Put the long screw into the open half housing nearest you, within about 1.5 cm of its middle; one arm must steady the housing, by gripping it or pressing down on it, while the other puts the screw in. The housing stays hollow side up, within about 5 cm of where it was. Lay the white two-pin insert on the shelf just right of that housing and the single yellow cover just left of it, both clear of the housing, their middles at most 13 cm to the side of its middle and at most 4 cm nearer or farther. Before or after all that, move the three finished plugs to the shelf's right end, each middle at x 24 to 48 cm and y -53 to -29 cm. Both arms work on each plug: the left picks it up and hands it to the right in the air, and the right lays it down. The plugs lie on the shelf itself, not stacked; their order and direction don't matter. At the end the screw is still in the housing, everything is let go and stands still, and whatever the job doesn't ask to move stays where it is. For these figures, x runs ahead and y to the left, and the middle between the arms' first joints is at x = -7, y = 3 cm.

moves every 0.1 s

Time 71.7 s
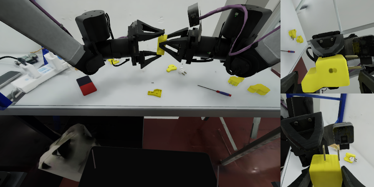C546 R517540342404499528528492596033 L516541341600493506495403475076

R535503492499500497490 L466513495502501502500
R545501493500500494490 L459518493504502503500
R541493494502499494490 L463515491507503502500
R540495494501498489490 L474510489512506503500
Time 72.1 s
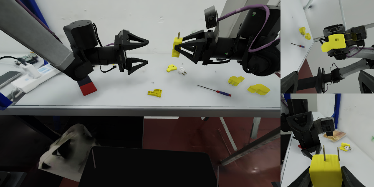C546 R530541343405505530530494595033 L505548341600497506499403474076

R540505493498497484490 L483506488517508504500
R534510491496497484490 L490503489516507504500
R535513492495497482490 L490507489516507505494
R536514493494496480490 L490512490515507507494
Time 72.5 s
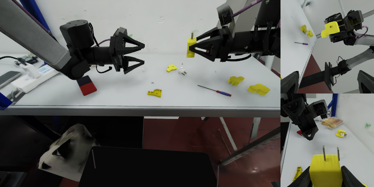C546 R542543344407521530530494595033 L503548339600499500499409459072

R532512494495496483490 L490513491512506507500
R536512492495496482490 L489515492513506507495
R537516488493495481490 L489515492514507508495
R533512488494495483490 L490513492512506507500
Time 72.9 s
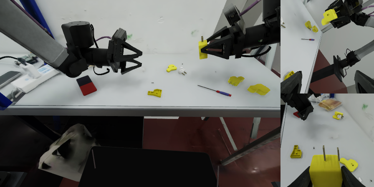C546 R553546347412538529528493596033 L500552338600505495501415447066

R536513489494496482490 L491513492513506507494
R537518488492496480490 L491513492515507507494
R534519489492497482490 L492512493513507506500
R537523489491497481490 L492511494514507506494
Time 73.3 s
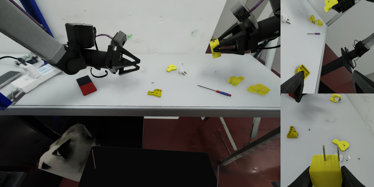C546 R564547348420553527526491596033 L499557337599512491503424436059

R539525488489497481490 L492511493515507507494
R534521489491497483490 L492509493513506506500
R537519490491497482490 L492509492513507506495
R538519489490497481490 L492511493514507506495
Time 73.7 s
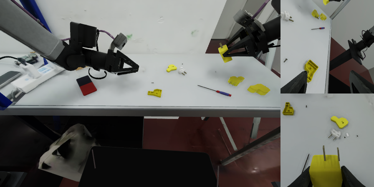C546 R575552349431568523525493597033 L497560336598519489504434425052

R534516491491497483490 L492510493512507506500
R537518491491498482490 L492510492513507506494
R539520490490497481490 L492511492514507506494
R535517491491497483490 L493509493513506506500
